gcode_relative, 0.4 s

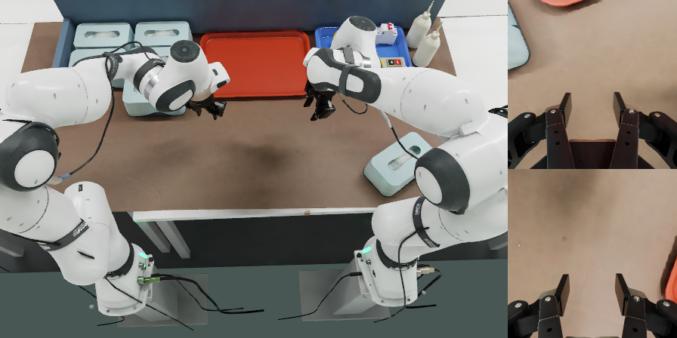R 402 -183 132, -9 25 -96, 95 30 -1, 52. L 412 141 112, 13 -5 -99, -31 -95 1, 51. Camera -292 11 1175, 43 -1 -90, -2 -100 0

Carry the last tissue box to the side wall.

T1 G91 G1 X-9.7 Y-57.4 Z0.4 A-0.1 B-0.3 C2.5 S52.3
T2 G91 G1 X-10.3 Y-33.2 Z11.4 A0.1 B-0.4 C-3.0 S51.9
